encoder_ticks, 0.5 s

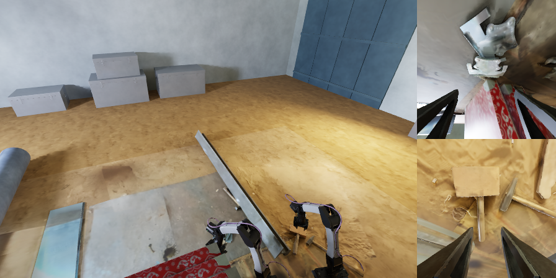R joints 10 115 73 -53 10 45, 335 -203 140, -5 -19 -98, -56 -81 18, 45. L joints 42 112 71 -50 -19 89, 214 500 155, -23 24 -94, -73 -69 1, 89. Camera -596 656 1599, 84 -12 -52, -14 -99 0
2162,3359,2884,1445,2164,2555,45,2531,3320,2851,1483,1830,3060,89

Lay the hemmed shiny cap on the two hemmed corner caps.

2163,3346,2886,1431,2166,2556,46,2523,3308,2854,1478,1830,3058,90
